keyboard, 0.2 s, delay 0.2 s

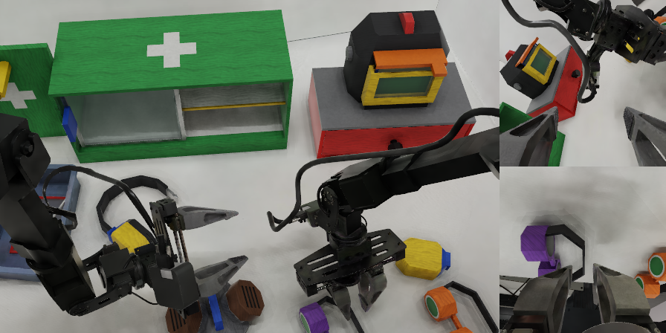R 153 770 264, 16 91 -39, 93 0 38, 25. L -22 658 323, 88 19 43, 18 71 -68, 58. Camera 826, 0 83 55, 100 0 0

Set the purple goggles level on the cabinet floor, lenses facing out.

R> d3 f10 s3 x1
